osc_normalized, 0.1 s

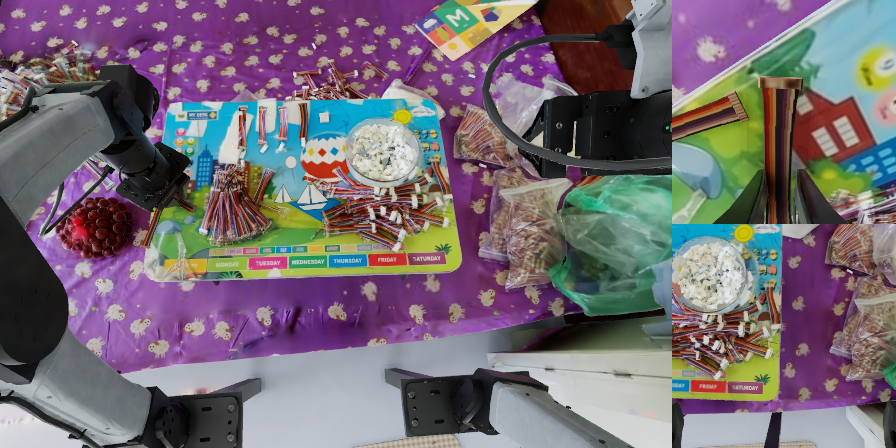R 278 -275 301, 46 2 -89, 1 -100 -1, 98. L 361 242 29, -1 -1 -100, 84 -55 0, 15. Camera 91 -6 612, 33 -5 -94, -6 -100 3

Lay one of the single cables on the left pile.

[0.000, 0.000, 0.000, 0.000, 0.000, 0.000, -1.00, -0.004, -0.046, 0.079, 0.003, -0.003, -0.178, 0.75]
